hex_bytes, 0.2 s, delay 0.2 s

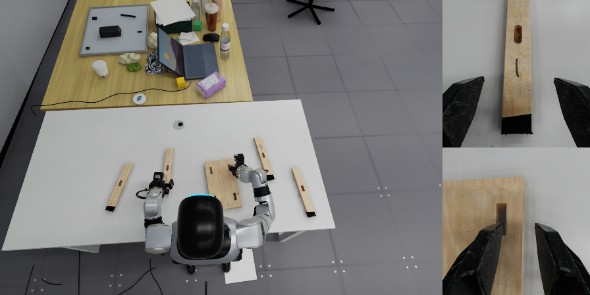R 74 1049 440, -19 82 54, 98 13 16, 28. L -245 1038 370, 1 71 70, 100 -1 -1, 64. Camera 1097, 1 89 46, 100 -1 0

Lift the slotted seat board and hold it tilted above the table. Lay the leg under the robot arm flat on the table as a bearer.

7EA7F28567FB7FE808ABA8008008008008008003E7
